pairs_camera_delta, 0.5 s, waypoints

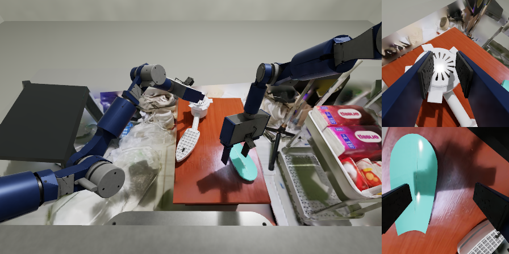R 157 105 652, -11 81 57, -87 20 -45, 86. L 33 -134 773, 61 6 79, 70 44 -57, 29. Base. Camera 640, 1 -63 -77

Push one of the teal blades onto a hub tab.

R: position x=+30 y=+18 z=+8 rotation rx=+11.9 ry=+8.7 rz=+2.9 | L: position x=+0 y=+0 z=+0 grip=+1 | base forward=-1 left=+0 turn_left=+0.0
